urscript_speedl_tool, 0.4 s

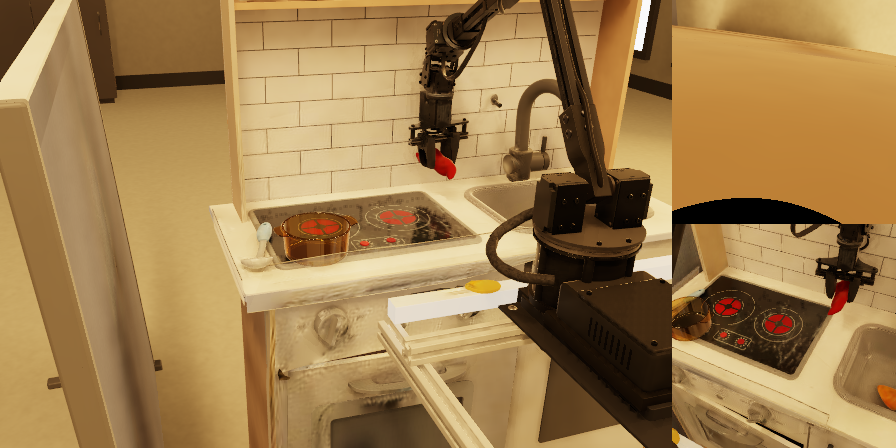R 155 313 968, 1 100 -2, 91 0 42, 25. Camera 442, 0 40 92, 100 -1 0

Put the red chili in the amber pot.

speedl(in_tool([-0.012, -0.018, 0.004, -0.03, -0.06, -0.08]), a=5)
rq_move(187)
